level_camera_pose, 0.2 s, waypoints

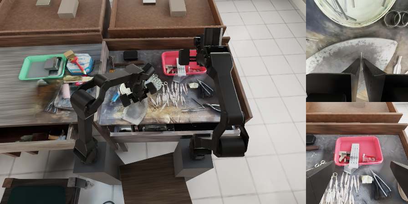R 197 564 547, -2 66 75, 100 0 2, 86. L -71 812 459, 0 100 2, 88 -1 48, 5. Camera 836, 0 87 49, 100 0 0
R549641387498566575600500502086 L482703365500600502588499548005

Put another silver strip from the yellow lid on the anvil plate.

R549641387498566575600500503086 L482703365500600502588499548008
